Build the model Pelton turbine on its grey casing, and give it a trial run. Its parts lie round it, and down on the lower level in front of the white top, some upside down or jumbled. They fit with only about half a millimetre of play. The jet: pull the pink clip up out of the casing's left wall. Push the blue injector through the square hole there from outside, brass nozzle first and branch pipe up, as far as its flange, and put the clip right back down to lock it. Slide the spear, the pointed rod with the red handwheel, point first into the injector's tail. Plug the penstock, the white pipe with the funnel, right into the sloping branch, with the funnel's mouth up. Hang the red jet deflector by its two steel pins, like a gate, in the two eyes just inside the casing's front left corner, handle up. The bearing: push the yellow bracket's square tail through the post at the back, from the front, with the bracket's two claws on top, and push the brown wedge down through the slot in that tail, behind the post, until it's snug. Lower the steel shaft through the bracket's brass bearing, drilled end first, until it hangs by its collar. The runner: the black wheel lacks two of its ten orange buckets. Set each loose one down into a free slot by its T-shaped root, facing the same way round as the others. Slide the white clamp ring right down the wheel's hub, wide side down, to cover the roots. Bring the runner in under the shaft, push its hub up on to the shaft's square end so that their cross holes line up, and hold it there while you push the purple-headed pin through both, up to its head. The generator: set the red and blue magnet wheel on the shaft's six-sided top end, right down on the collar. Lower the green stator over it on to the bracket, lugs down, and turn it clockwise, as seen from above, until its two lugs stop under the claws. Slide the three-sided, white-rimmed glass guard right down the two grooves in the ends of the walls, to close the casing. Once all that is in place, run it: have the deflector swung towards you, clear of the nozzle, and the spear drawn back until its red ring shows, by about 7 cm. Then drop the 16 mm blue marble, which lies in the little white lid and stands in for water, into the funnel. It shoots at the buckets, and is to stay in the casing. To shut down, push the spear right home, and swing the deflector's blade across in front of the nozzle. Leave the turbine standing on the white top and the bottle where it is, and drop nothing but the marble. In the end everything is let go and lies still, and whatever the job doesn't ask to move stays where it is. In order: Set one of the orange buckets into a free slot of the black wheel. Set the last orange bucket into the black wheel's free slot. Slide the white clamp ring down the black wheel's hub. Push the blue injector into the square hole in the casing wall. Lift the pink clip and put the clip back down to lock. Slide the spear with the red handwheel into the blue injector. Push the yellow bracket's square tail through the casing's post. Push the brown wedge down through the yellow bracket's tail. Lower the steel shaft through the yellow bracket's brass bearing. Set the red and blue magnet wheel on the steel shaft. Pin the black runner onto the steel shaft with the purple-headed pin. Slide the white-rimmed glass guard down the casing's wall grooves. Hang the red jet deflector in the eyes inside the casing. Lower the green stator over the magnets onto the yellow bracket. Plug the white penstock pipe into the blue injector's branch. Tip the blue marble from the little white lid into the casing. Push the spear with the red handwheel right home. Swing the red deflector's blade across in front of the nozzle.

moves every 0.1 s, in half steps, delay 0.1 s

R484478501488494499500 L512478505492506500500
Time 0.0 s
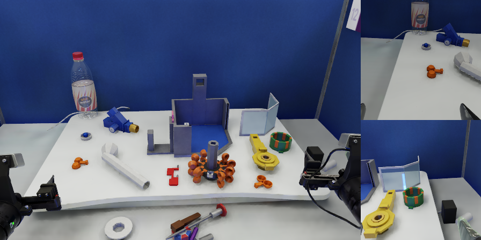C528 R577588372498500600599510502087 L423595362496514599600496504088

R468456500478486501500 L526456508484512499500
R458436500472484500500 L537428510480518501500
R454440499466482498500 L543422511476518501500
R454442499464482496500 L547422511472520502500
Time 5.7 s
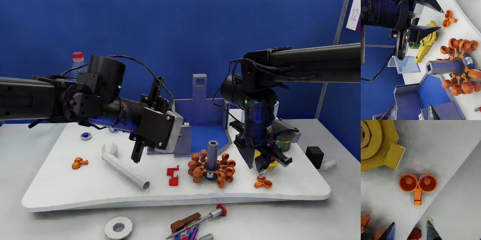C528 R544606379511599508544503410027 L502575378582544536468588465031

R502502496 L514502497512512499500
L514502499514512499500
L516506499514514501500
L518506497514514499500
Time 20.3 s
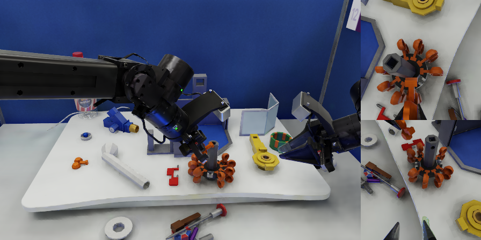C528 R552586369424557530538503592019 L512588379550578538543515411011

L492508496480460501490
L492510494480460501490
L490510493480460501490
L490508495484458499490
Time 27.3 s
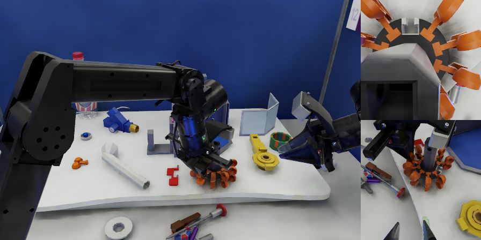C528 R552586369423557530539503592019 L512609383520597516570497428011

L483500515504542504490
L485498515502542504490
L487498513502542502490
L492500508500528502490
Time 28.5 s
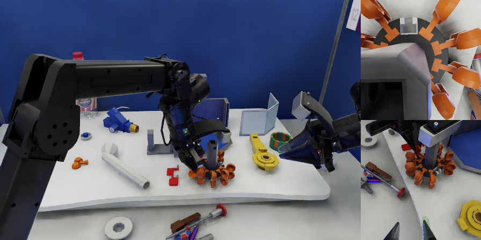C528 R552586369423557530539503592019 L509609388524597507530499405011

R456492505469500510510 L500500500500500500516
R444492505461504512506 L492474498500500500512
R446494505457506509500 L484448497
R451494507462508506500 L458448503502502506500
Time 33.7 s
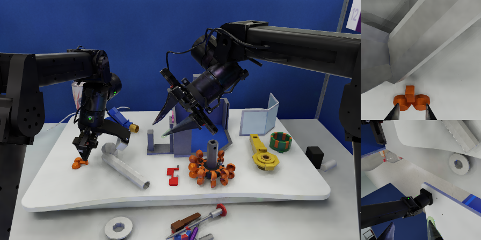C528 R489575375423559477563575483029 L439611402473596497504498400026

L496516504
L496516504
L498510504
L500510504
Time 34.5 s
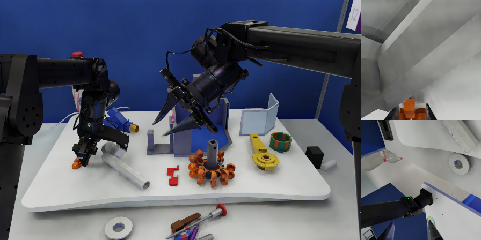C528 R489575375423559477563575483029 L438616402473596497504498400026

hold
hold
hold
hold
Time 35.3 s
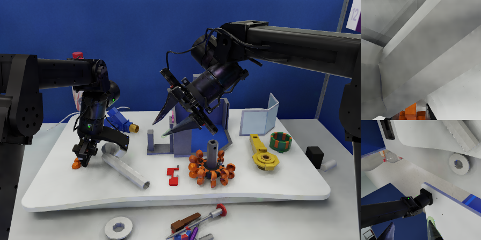C528 R489575375423559477563575483029 L438616402473596497504499400026

hold
hold
L500500500498500500475
L500496500498500500475
L500496500500500500489
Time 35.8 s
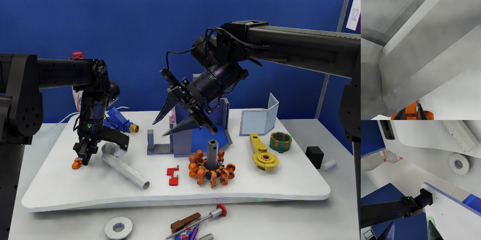C528 R489575375423559477563575483029 L438616403473596498504499400010

L500500498498500500493
L500502500498500500493
L502500500500500500493
hold
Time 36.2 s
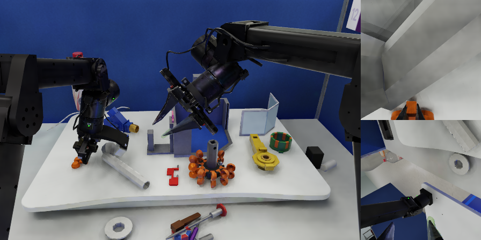C528 R489575375423559477563575483029 L437615403473596497505499400008

hold
L500472500
L500442500
L511428491501512490493
L523430481501524482493
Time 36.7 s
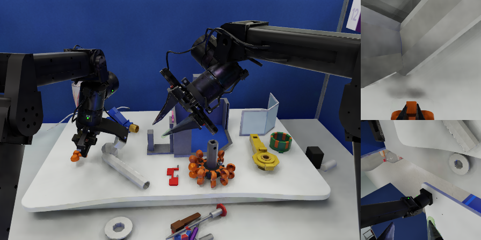C528 R489575375423559477563575483029 L438609403473596499504500400008

L533440480503532476493
L535448482506536474493
L537460482508538474493
L537464486510538475493
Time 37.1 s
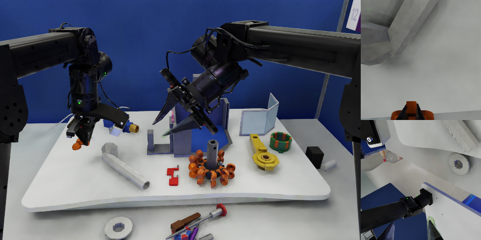C528 R489575375423559477563575483029 L443598399487599505485503401008

L537468488511538477493
L537472486511538479493
L537474484511538479493
L541474482513538479493
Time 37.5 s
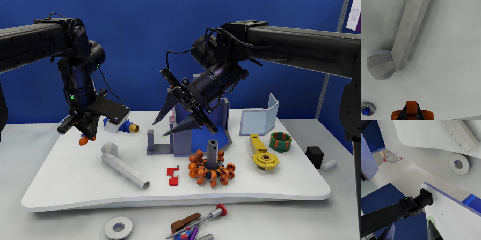C528 R489575375423559477563575483029 L449592395504599512461513409008

L541476480513540481493
L543476481513540481493
L541480478515540481493
L541480476515540481493
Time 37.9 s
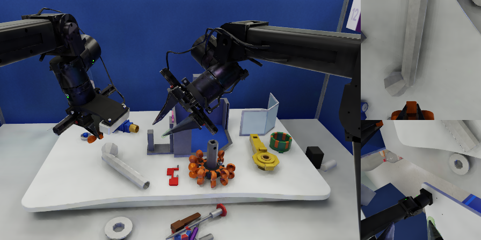C528 R489575375423559477563575483029 L455588390518597517442524422009

L543480479515542483493
L543482477517542483493
L544486475517540483493
L544484475517540483493
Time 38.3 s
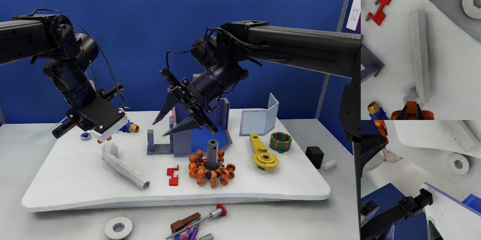C528 R489575375423559477563575483029 L461586385529594519429534438009

L543484477517540483493
L544486475517540483493
L544486473519540483493
L544486473519540483493
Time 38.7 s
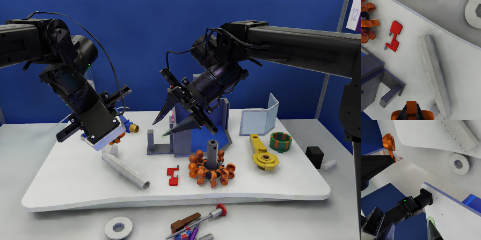C528 R489575375423559477563575483029 L467584380541589519420545461008

L544484473521540483493
L544486473521540483493
L531488484513526487493
L527488488513522489493
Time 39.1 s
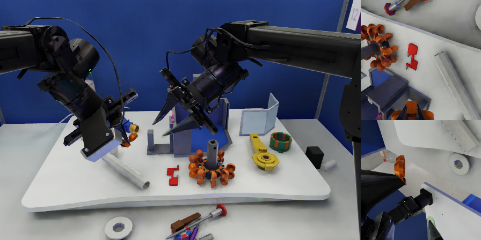C528 R489575375423559477563575483029 L474582374552584517417555485009

L525490485513522489493
L527488482513524487493
L521490489509518488493
L519490491509514490493
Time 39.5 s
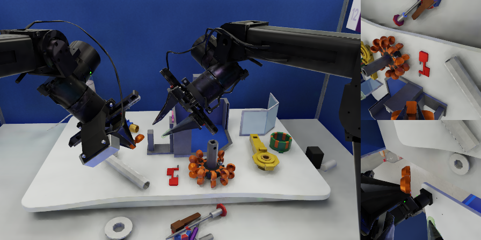C528 R489575375423559477563575483029 L477582371558580516419559499009

L519490491509514490493
L521490489509514490493
L521490489509514490493
L521490487509516490493
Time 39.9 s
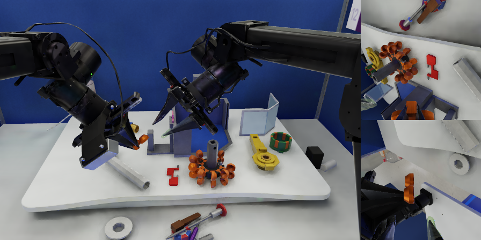C528 R489575375423559477563575483029 L479581369561578515421561509009

L516490493504512492493
L510492497502506494493
L508494498500502494493
L508494498
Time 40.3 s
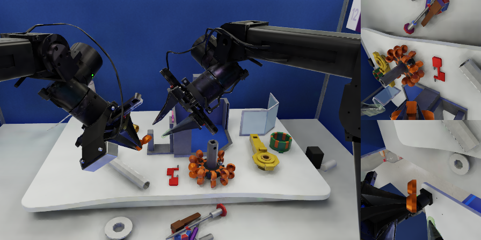C528 R489575375423559477563575483029 L480581368563576514422561514009

L508494498
L508494498
L506496498
L502496498
L500498500
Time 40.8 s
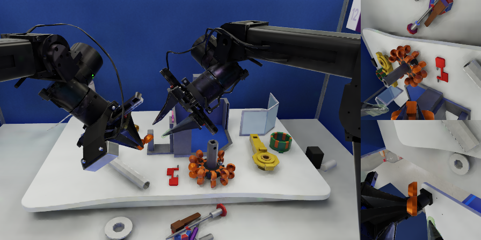C528 R489575375423559477563575483029 L481580368565575513424563514009

hold
hold
hold
R488508497500500500495
R480516495500500500495
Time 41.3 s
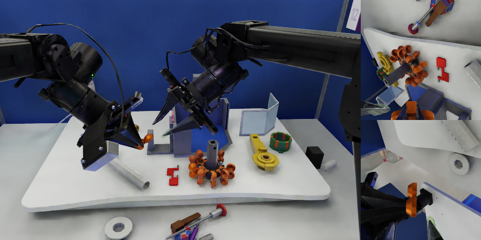C528 R488575375423560477563575482028 L481580368565575513424563514009

R478516495
R482512499
R484510501
R484510501
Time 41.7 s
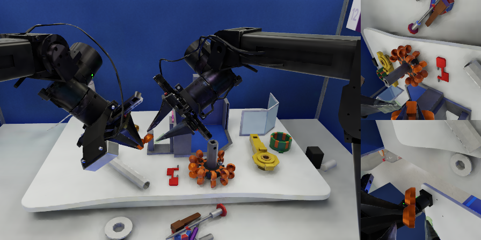C528 R485578373423559477563575483025 L481580368565575513424563514009

R488510501
R488510501
R486512501
R486514499
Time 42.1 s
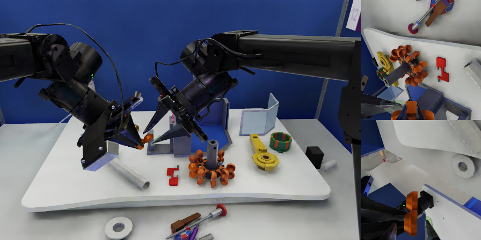C528 R483578373423559477563576483025 L481580368565575513424563514009

R492512502
R496508504
R498504506
R498506504
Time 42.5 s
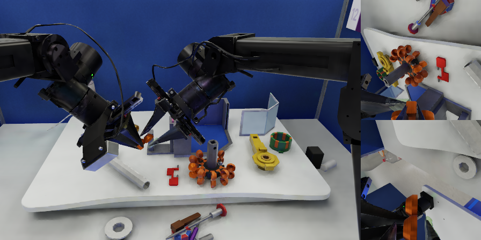C528 R482580372423559477563576483025 L481580368565575513424563514009

R498506504
R498504504
R498504504
hold
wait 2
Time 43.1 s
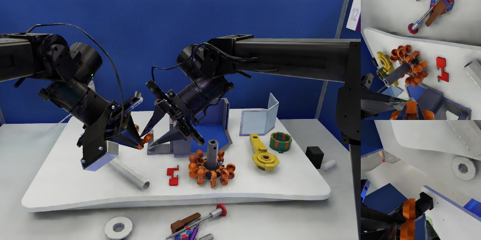C528 R482580373423560477563575483025 L481580368565575513424563514009

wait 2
R500500500498500500475
R500500500498500500475
R500500498498500500488
R500500498498500500490
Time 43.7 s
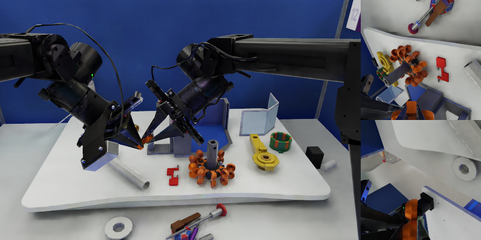C528 R482580373423559477563576483011 L481580368565575513424563514009

R500500498498500500489
R500500498498500500489
L500500500500500500514
R500500500500500500490 L500500500500500500512
L482480497500500500508
L462458494
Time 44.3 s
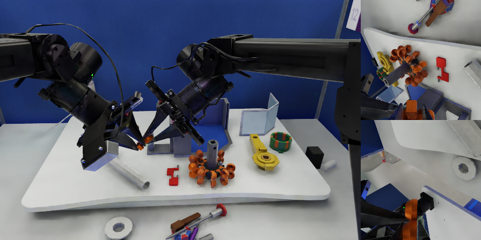C528 R482580373423560477564575482011 L480580368565575513424563514020

R521504515496512494490 L470462492490488503500
R542508531493524486490 L489476489482476505500
R558512541489532479490 L504498494477466509500
R560510542489534479490 L512508501477462509500
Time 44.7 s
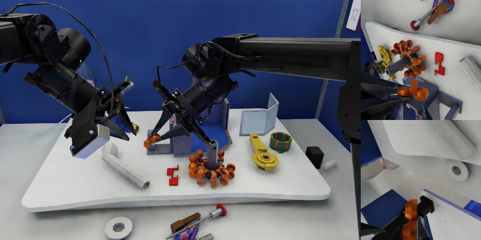C528 R486582377424563482565571473011 L477574367563576514423563503020

R560512540487534479490 L516512505480460507500
R560510540487534479490 L517512509482458505500
R560510540487534479490 L519514509482456503500
R560510540487536479490 L519512511484456501500
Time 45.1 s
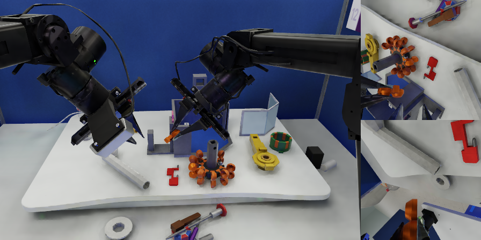C528 R497584384430571492566559454011 L481575368557580517423559476020

R560514540487536479490 L519512511486456499500
R562514540487536479490 L519512511486456499500
R562516542487536479490 L519512511488456497500
R562516542485536479490 L519512511488456495500
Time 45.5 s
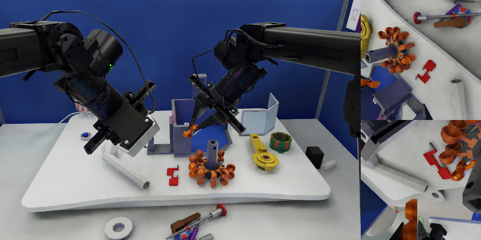C528 R508585392438579501560547435011 L486578369552582522433556452020

R562518540485536479490 L517510511490454493500
R564518536485536479490 L519508511490454493500
R562520532485536479490 L519506513492456492500
R562522530483536481490 L519508513493456490500
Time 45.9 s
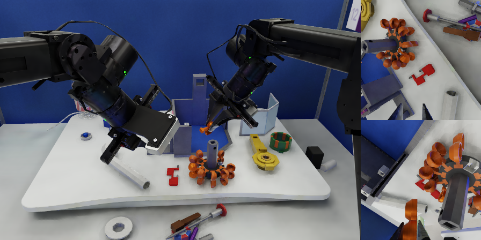C528 R519588400449586506548535419011 L490580369549582529450554432020

R557532515479534481490 L519510513493456488500
R554538505475532480490 L519506513493456486500
R535548478473522484490 L519504513493456486500
R521556455471514486490 L519506513495456484500
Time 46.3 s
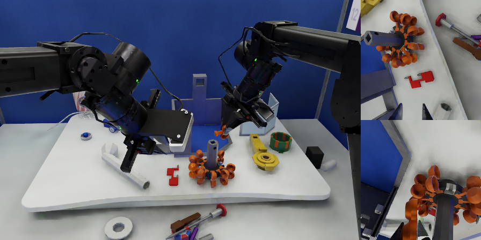C528 R529595403460592502532516407011 L495582370547581536476551417020

R511552451473508490490 L519508513495456482500
R505542454478504493490 L519506515495456482500
R504538470486502495490 L519502515495458480500
R501536484494502498490 L519506515495458480500
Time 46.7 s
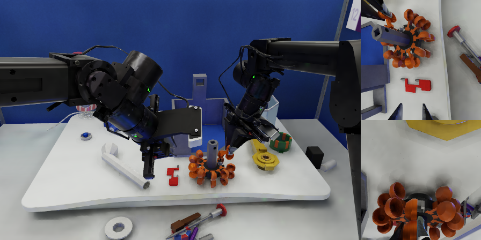C528 R530604395464593490530501405011 L498584371546578543500548412020

R500520496 L519506513495458478500
R500504498 L519504515495460478500
L519502515495460476500
R502498496 L519502513497460476500
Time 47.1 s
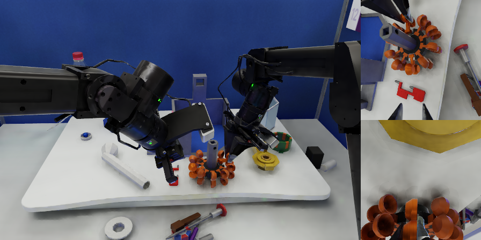C528 R530607394464593489529500404011 L501586372545575549526541413020

R502498496 L519502513498460474500
R502498496 L517502515498460474500
R502498496 L517502515498462472500
L517502513498462472500
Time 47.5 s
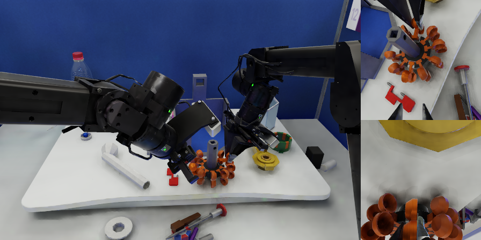C528 R530607394464593489529500404011 L505588373545571555550531419020

L517500513498462470500
L517500513498462470500
L509496513499474480500
L507496512501478482500
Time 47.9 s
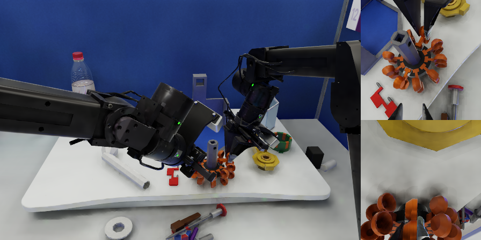C528 R530607394464593489529500404011 L508590373544566561569518430020

L509496513501476480500
L509498511501476480500
L509498511499476478500
L509498511499474476500
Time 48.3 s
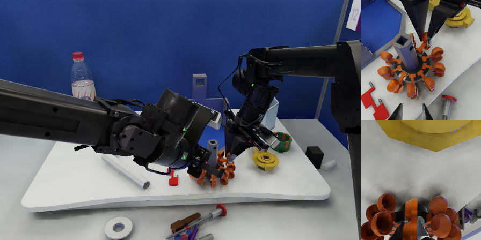C528 R530607394464593489529500404011 L510591374544562564578508438020

L509498511499476480500
L503494510503484488500
L499492510504490494500
L498490508506494496500
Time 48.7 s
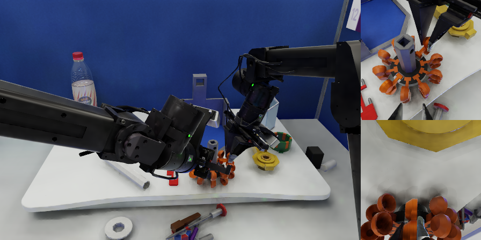C528 R530607394464593489529500404011 L511592374544560567584499446020

L498492508504494498500
L498492508504494500500
L498492508504496500500
L498494504
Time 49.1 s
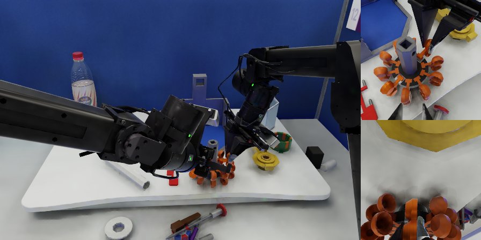C528 R530607394464593489529500404011 L511591375543559568585499447020

L500496502
L500496502
hold
hold
